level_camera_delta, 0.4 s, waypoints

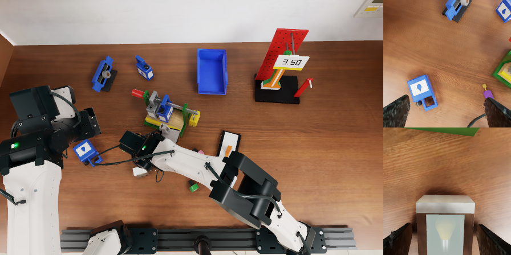R -91 774 200, 7 97 24, 97 -1 -25, 63. L -301 561 241, -16 82 55, 96 0 28, 72. Camera 790, -1 93 37, 100 1 0

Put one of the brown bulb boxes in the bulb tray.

R500499501501500500464 L500500500500500500501
